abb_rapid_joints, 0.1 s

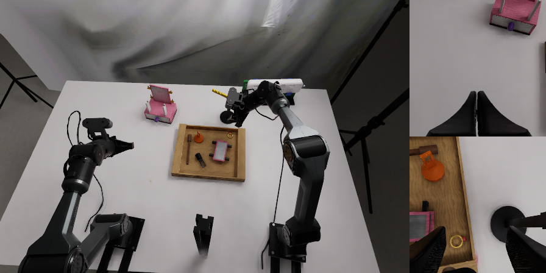R joints 13 119 -99 29 58 -79, 455 -91 149, 18 47 -86, 98 -19 10, 58. L joints 11 58 -42 1 42 -2, 255 324 227, 62 6 -78, 10 -100 -1, 0. Camera -119 -6 930, 51 2 -86, 5 -100 0
T_ROB_R: MoveAbsJ [12.8,118.7,-99.3,29.1,58.0,-78.9], vmax, fine, tool0;
T_ROB_R: g_MoveTo 57.6;
T_ROB_L: MoveAbsJ [11.2,57.6,-41.8,0.9,41.8,-1.6], vmax, fine, tool0;
T_ROB_L: g_MoveTo 0.0;

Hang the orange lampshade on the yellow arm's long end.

T_ROB_R: MoveAbsJ [17.3,119.0,-96.2,29.8,54.0,-76.8], vmax, fine, tool0;
T_ROB_R: g_MoveTo 60.2;
